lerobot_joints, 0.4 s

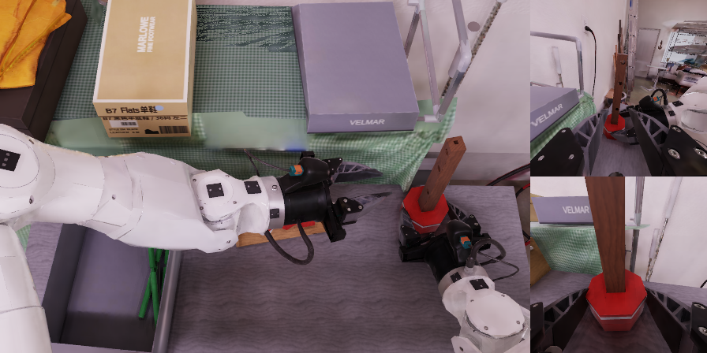R joints -98 -18 49 -112 59 -14 -26, 423 -270 -66, 91 16 -38, 18 -98 0, 72. L joints -11 -68 48 -102 -100 -34 -4, 399 -159 80, 24 -95 -18, -96 -27 12, 40. Camera 24 3 876, 44 0 -90, 1 -100 0
{"right_j1.pos": -98.0, "right_j2.pos": -17.9, "right_j3.pos": 49.5, "right_j4.pos": -111.9, "right_j5.pos": 59.2, "right_j6.pos": -13.5, "right_j7.pos": -25.6, "right_grip.pos": 82, "left_j1.pos": -10.6, "left_j2.pos": -68.3, "left_j3.pos": 47.5, "left_j4.pos": -102.3, "left_j5.pos": -100.2, "left_j6.pos": -33.6, "left_j7.pos": -4.1, "left_grip.pos": 45}

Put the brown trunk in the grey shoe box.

{"right_j1.pos": -98.0, "right_j2.pos": -17.9, "right_j3.pos": 49.5, "right_j4.pos": -111.9, "right_j5.pos": 59.2, "right_j6.pos": -13.5, "right_j7.pos": -25.6, "right_grip.pos": 35, "left_j1.pos": -6.1, "left_j2.pos": -75.6, "left_j3.pos": 45.8, "left_j4.pos": -92.9, "left_j5.pos": -98.1, "left_j6.pos": -38.0, "left_j7.pos": -5.4, "left_grip.pos": 45}
